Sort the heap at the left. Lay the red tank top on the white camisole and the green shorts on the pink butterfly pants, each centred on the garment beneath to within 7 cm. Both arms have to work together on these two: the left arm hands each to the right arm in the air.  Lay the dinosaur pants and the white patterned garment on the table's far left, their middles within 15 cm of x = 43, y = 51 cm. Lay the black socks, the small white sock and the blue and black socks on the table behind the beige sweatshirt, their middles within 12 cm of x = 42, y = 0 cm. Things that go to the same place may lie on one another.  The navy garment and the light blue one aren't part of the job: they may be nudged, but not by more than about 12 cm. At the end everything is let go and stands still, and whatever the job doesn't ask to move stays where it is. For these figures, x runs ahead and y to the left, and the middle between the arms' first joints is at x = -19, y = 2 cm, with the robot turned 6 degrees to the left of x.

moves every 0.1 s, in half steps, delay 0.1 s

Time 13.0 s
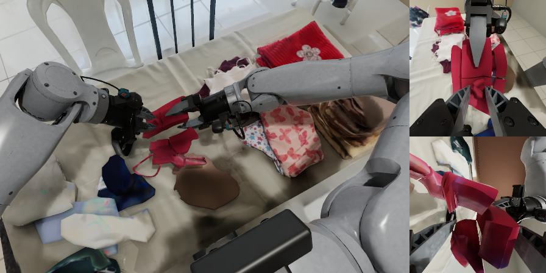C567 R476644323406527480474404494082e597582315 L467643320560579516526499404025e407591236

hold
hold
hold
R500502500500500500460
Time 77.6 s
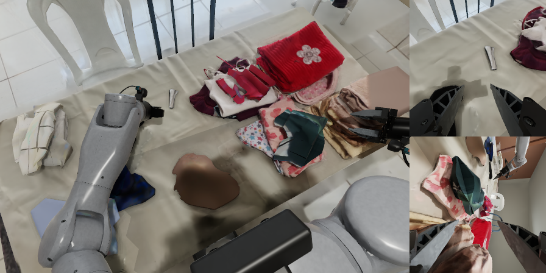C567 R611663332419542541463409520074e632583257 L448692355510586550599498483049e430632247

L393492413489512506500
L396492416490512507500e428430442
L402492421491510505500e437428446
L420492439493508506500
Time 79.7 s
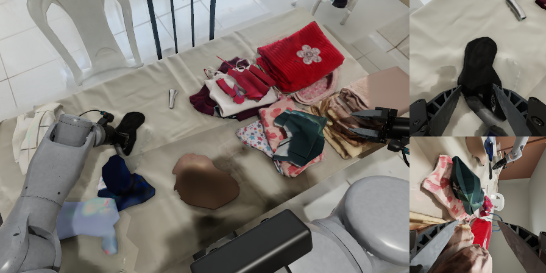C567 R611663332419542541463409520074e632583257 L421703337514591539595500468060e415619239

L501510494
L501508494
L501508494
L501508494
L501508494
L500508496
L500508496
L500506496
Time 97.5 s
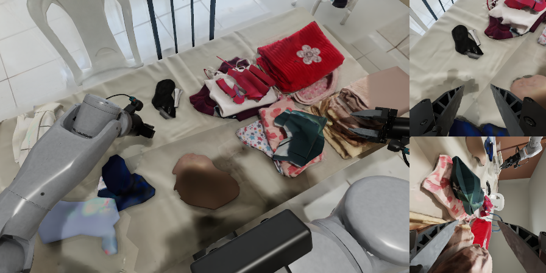C567 R611663332419542541463409520074e632583257 L449676330517592536587502451050e409604237

L467514372490544508500e471424429
L464528373490544511500
L469536377490542508500
L473540382489540506500
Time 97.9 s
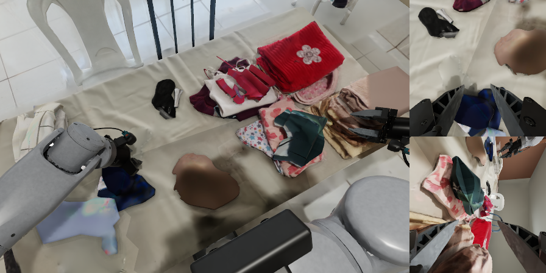C567 R611663332419542541463409520074e632583257 L444680305522595523566503425050e403592223

L474536389491536505500
L481526416494526504500
L488518441495518502500
L495506473497510501500
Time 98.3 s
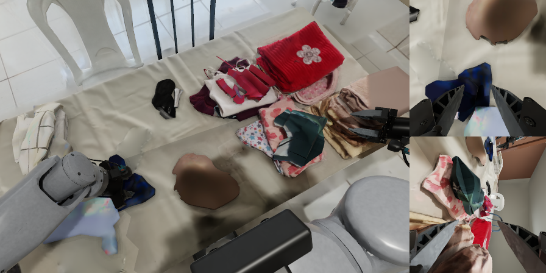C567 R611663332419542541463409520074e632583257 L439687285522597512547500412050e402590213

L500500491
hold
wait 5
L513510510499510506492
L525520523497522512492
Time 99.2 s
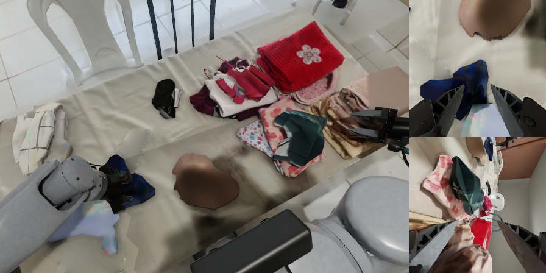C567 R611663332419542541463409520074e632583257 L439687283522597510543500410049e402590213

L535542525495526511495
L533556520496520509500
L523560508496512505500
L514556502
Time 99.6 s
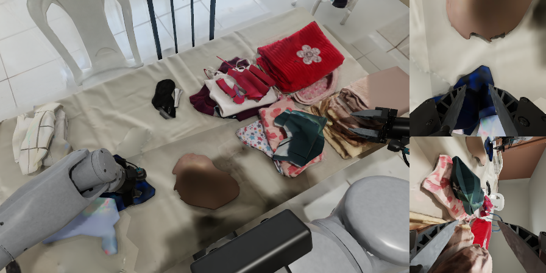C567 R611663332419542541463409520074e632583257 L445695288516599506530501405043e404591225

L504542500
L503530497
L502518496
L502510496
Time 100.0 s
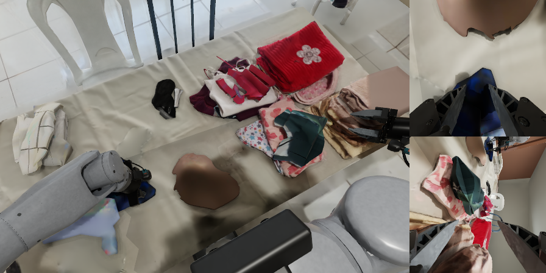C567 R611663332419542541463409520074e632583257 L446702288516599505529500404043e405594229

L500506496
L500506496
L500506496
L500506496
L500506496
L500506496
L500506496
L500506496
L500506496
L500506496
L500506496
L500504496500500500460
L500502496500500500460
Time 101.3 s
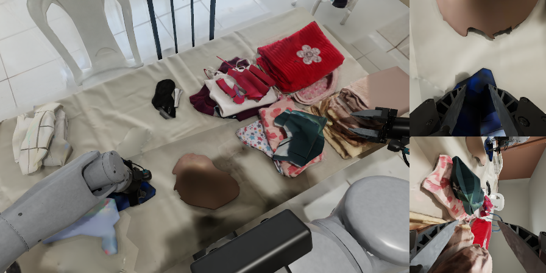C567 R611663332419542541463409520074e632583257 L446702288516599505529500404036e405595229

L499502497499500502471
L502504490496500500487
L502504492498500499488
L501502494498500499488
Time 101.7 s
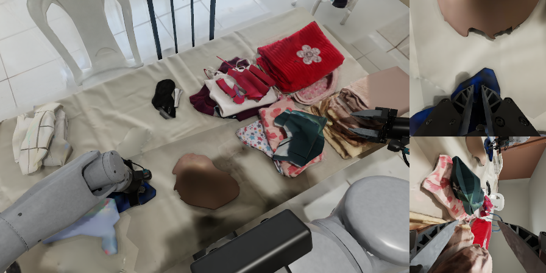C567 R611663332419542541463409520074e632583257 L446702289515599505529501404013e405595229

L501498494
L501494494
L517478497
L531462499
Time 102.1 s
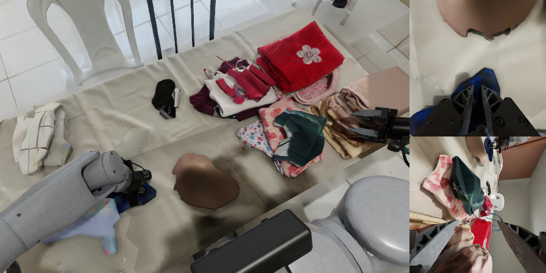C567 R611663332419542541463409520074e632583257 L446701288515599505529500404013e405594229

L541454506
L540454510
L525472507
L512486508
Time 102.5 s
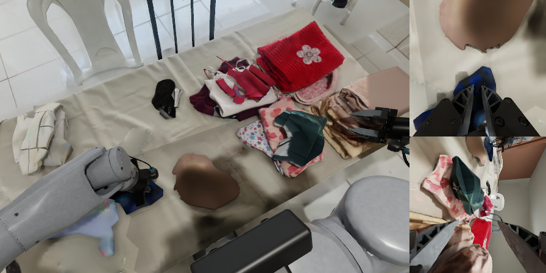C567 R611663332419542541463409520074e632583257 L453694287515599504530499404013e405592230

L504494506
L504494506
L502496505
L502496505
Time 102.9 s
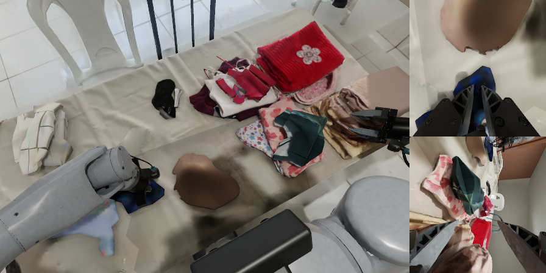C567 R611663332419542541463409520074e632583257 L453693288515599504529499404013e405592230

L502496505
L501498503
hold
hold
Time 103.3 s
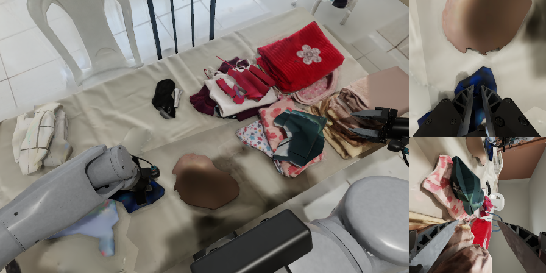C567 R611663332419542541463409520074e632583257 L453693288516599505529500404013e405591230

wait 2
L511480505
L522458510
L533432524503498499490
L537420530503496499490
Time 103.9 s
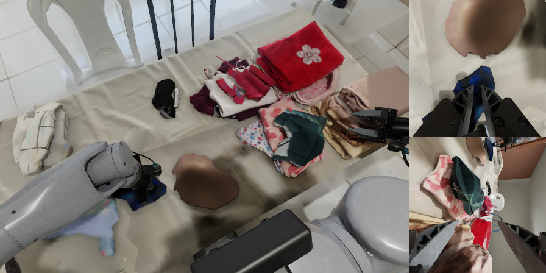C567 R611663332419542541463409520074e632583257 L456687289516599504530499405013e405590231

L528414555509478495490
L517414576513460491490
L505432593517448488490
L502450600517444486490e505512513
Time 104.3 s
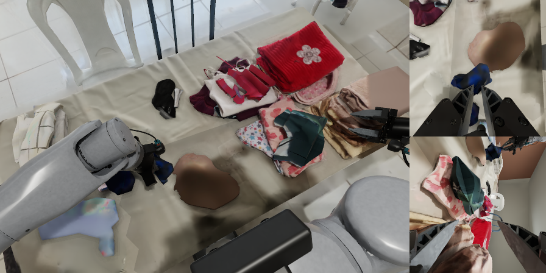C567 R611663332419542541463409520074e632583257 L461671301519597514549503413013e406588233

L507480603516442485490e512510532
L509498610517442488490
L513514610515444487490
L518520610514444484490e531546556
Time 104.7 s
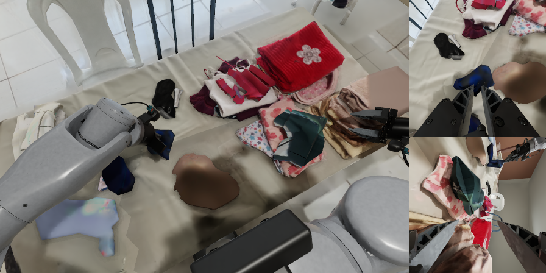C567 R611663332419542541463409520074e632583257 L462666323518592534581506442012e408593238

L521524611514446484490e540526567
L516526613514448489490
L516534604509460491490
L519538597506472492490
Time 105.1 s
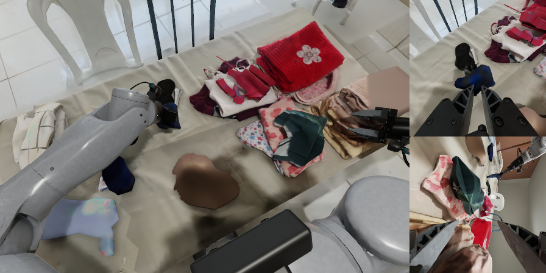C567 R611663332419542541463409520074e632583257 L465670346510586550597502477012e416601250

L513542590503484497490
L512544578501492498490e563510560
L510546573e564504556
L504544572
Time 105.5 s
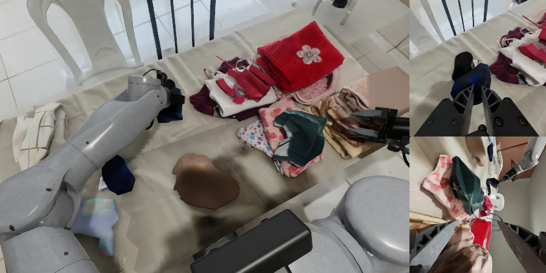C567 R611663332419542541463409520074e632583257 L469678363508585553599498487012e428605262

L504546562
L504554548
L502554525
L499548506
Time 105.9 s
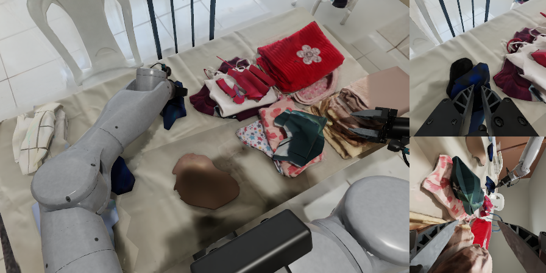C567 R611663332419542541463409520074e632583257 L470687375508584553599499487012e440608270

L496528498
L499512497
hold
hold
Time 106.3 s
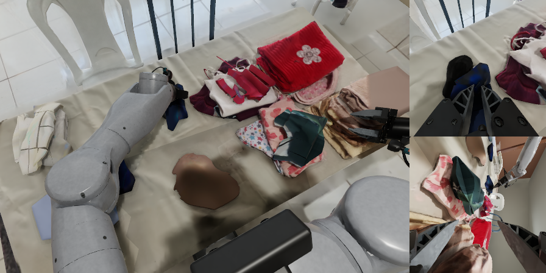C567 R611663332419542541463409520074e632583257 L469691375508585553599499487012e443610271

hold
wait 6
L500500500500500500524
L500500500500500500524
L500500500500500500519
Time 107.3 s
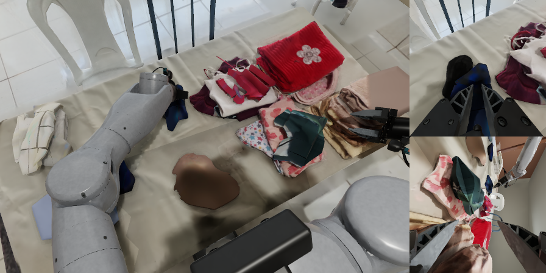C567 R611663332419542541463409520074e632583257 L469692375507585553599499487024e443610271

hold
hold
hold
hold
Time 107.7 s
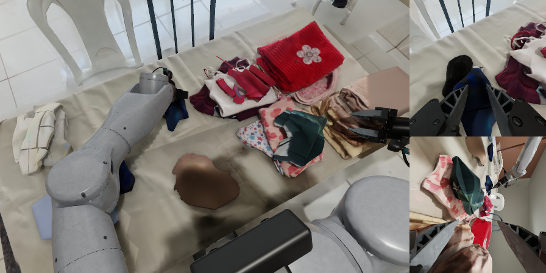C567 R611663332419542541463409520074e632583257 L469692375507585553599499487035e442610271

L498478486
L495458473
L485422451
L476402434
L461398427
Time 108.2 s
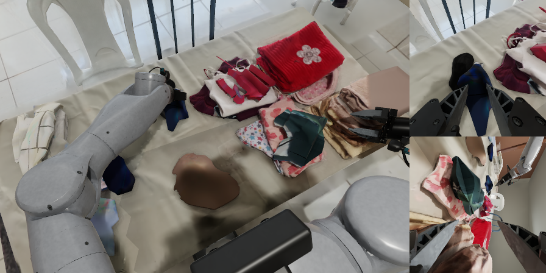C567 R611663332419542541463409520074e632583257 L468682367507585552599500488035e433606266

L456404424
L462428440
L473446459
L488472479e482472481
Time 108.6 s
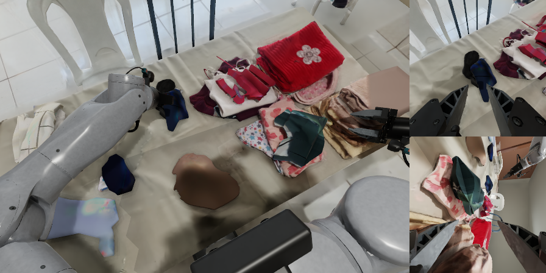C567 R611663332419542541463409520074e632583257 L460667354507585552599499488035e418599254

L495486496e494478495
hold
hold
hold
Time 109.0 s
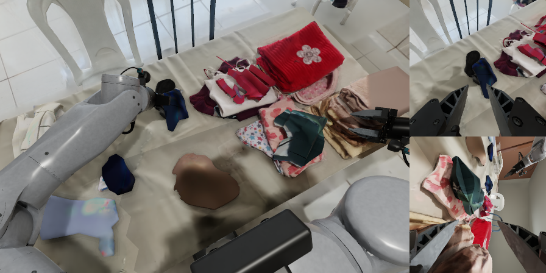C567 R611663332419542541463409520074e632583257 L459665353507585553599500488035e416596252

hold
hold
hold
hold
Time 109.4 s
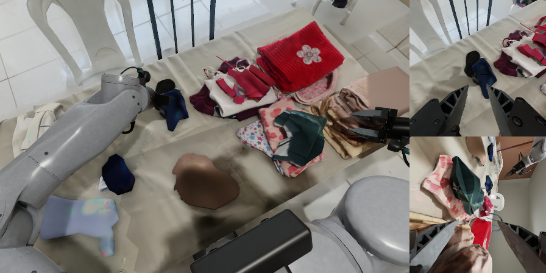C567 R611663332419542541463409520074e632583257 L459664353507585553599499488035e416596252

hold
hold
hold
hold
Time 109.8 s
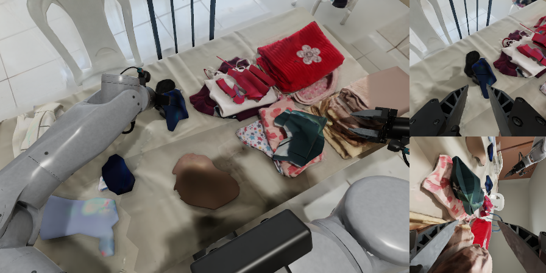C567 R611663332419542541463409520074e632583257 L459664353507585553599499487035e416596252

hold
hold
hold
hold
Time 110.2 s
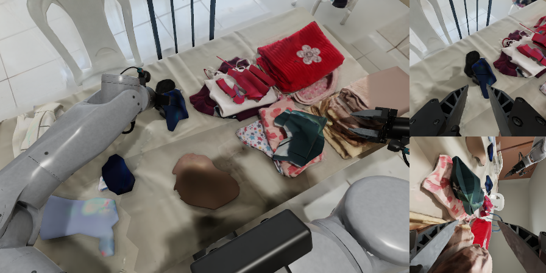C567 R611663332419542541463409520074e632583257 L459664353507585553599499487035e416596252

done
